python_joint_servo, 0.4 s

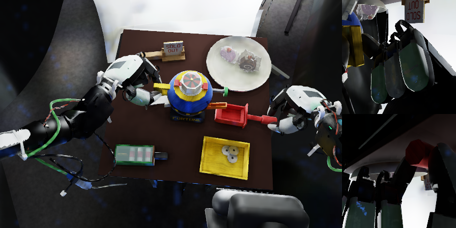R joints -56 -45 59 27 30 -45, 410 -238 34, -3 88 -47, -99 4 12, 19, tips 46 94 67, 47 49 71, 21 76 6, 35 74 -10, 48 73 -25. L joints 40 -56 55 -40 -35 53, 449 75 96, -1 -94 -34, 100 -1 0, 13, tips 32 -89 70, 31 -50 73, 20 -73 13, 36 -71 1, 49 -73 -16. Camera 131 19 767, 35 3 -94, 7 -100 0
right.servo_j([-0.973, -0.794, 1.033, 0.467, 0.531, -0.783])
right.gripper.move(0.019)
right.move_thumb(0.046, 0.094, 0.067)
right.move_index(0.047, 0.049, 0.071)
right.move_middle(0.021, 0.076, 0.006)
right.move_ring(0.035, 0.074, -0.010)
right.move_little(0.048, 0.073, -0.025)
left.servo_j([0.695, -0.986, 0.964, -0.703, -0.616, 0.926])
left.gripper.move(0.013)
left.move_thumb(0.032, -0.089, 0.070)
left.move_index(0.031, -0.050, 0.073)
left.move_middle(0.020, -0.073, 0.013)
left.move_ring(0.036, -0.071, 0.001)
left.move_little(0.049, -0.073, -0.016)

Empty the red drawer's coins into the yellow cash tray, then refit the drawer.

right.servo_j([-0.933, -0.893, 1.051, 0.543, 0.607, -0.967])
right.gripper.move(0.000)
left.gripper.move(0.000)
